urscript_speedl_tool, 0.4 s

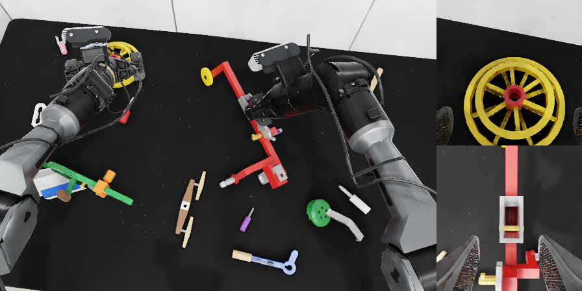R 83 680 343, -40 87 28, 84 23 49, 48. L -230 735 472, -10 71 70, 99 1 14, 99. Camera 800, 0 93 36, 100 0 0

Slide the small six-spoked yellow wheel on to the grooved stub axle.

speedl(in_tool([-0.003, 0.003, 0.053, 0.00, 0.01, 0.00]), a=5) # right
rq_move(132) # right
speedl(in_tool([-0.008, 0.005, 0.047, -0.21, 0.01, 0.21]), a=5) # left
rq_move(0) # left
